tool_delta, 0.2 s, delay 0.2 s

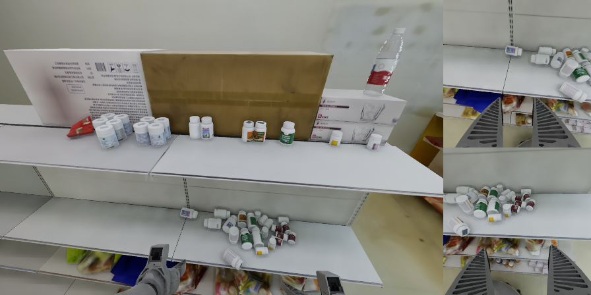R 282 725 292, -1 74 67, 100 2 -1, 119. L -170 688 347, 2 74 67, 100 -2 -1, 61. Base. Camera 855, 0 50 86, 100 0 0

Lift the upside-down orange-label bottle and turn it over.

R500500500 L500500500500500500501 B519498503
